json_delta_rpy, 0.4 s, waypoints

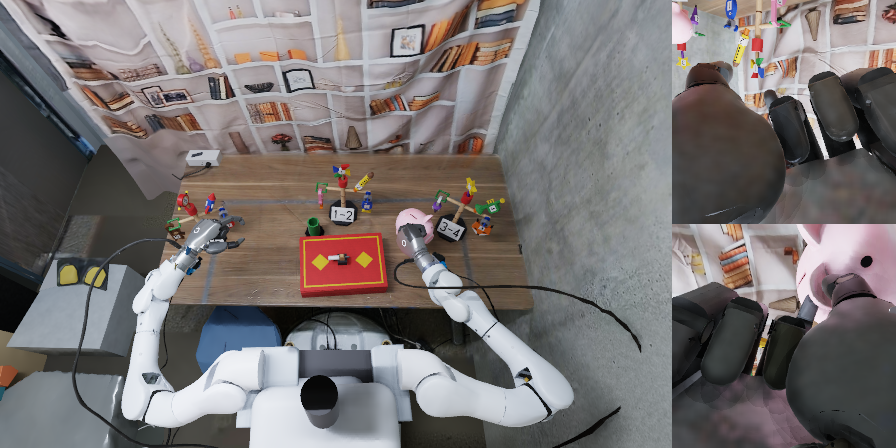R 485 -283 256, 75 -45 -48, -63 -71 -31, 10, tips -33 -154 230, -33 -171 229, -9 -140 134, 11 -142 126, 27 -153 114. L 449 299 329, 26 -77 -58, 92 2 39, 39, tips -42 145 229, -42 194 229, -13 148 138, 9 151 137, 24 157 120. Camera -110 -33 1416, 47 2 -88, 0 -100 -2

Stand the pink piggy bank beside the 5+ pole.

{"right": {"position": {"x": 14.0, "y": 162.4, "z": 22.7}, "rotation": {"roll": 0.7, "pitch": 0.1, "yaw": 7.8}, "grip": 0.00}, "left": {"position": {"x": 0.0, "y": -0.1, "z": -0.2}, "grip": 0.41, "thumb": {"thumb_x": -0.1, "thumb_y": -0.2, "thumb_z": 0.1}, "index": {"index_x": -0.2, "index_y": 0.6, "index_z": 0.1}}}
